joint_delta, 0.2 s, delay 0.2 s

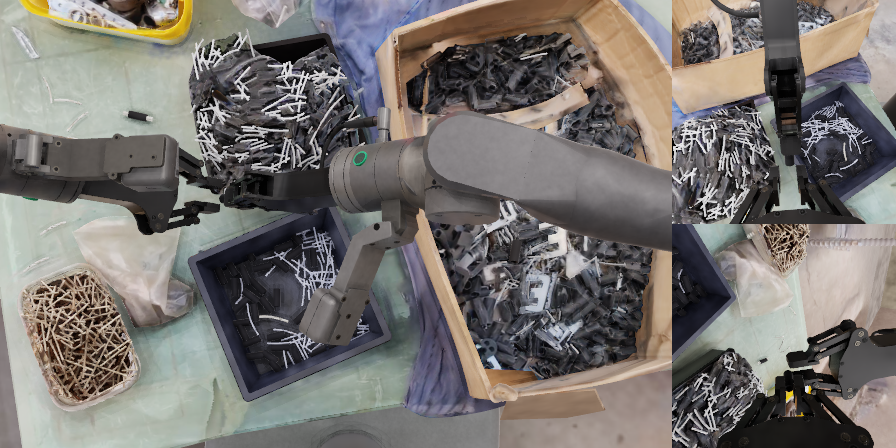R joints 66 30 -96 -101 -29 -13 25, 316 130 193, 0 76 -64, 0 64 76, 8. L joints -41 74 68 -105 -37 2 -53, 320 159 180, -1 -76 -65, -100 1 -1, 17. Camera 163 29 1059, 15 1 -99, 4 -100 0

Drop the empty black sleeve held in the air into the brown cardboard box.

R518615499428499469499492 L481477506563564518461494
